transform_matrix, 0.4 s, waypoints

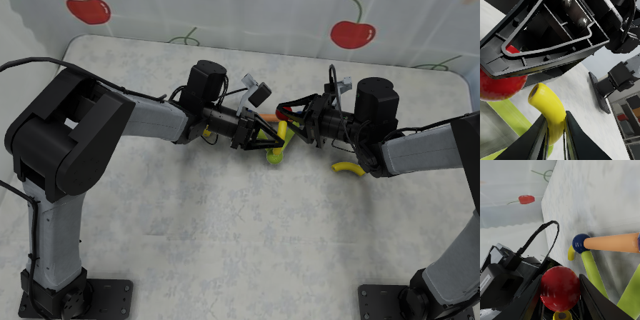R 364 -80 86, 43 85 -31, -17 -26 -95, 34. L 307 -61 75, -24 -94 -22, -70 1 71, 17. Camera -11 2 696, 40 2 -92, 2 -100 -1
right matrix: 0.890 -0.165 0.425 0.364 -0.455 -0.265 0.850 -0.080 -0.028 -0.950 -0.311 0.086; gripper: 0.034
left matrix: 0.668 -0.705 -0.239 0.307 -0.327 0.010 -0.945 -0.061 0.668 0.709 -0.224 0.075; gripper: 0.017

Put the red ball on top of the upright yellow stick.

right matrix: 0.891 -0.160 0.424 0.365 -0.453 -0.270 0.850 -0.078 -0.021 -0.950 -0.313 0.086; gripper: 0.000
left matrix: 0.669 -0.705 -0.234 0.306 -0.324 0.007 -0.946 -0.061 0.669 0.709 -0.224 0.074; gripper: 0.000
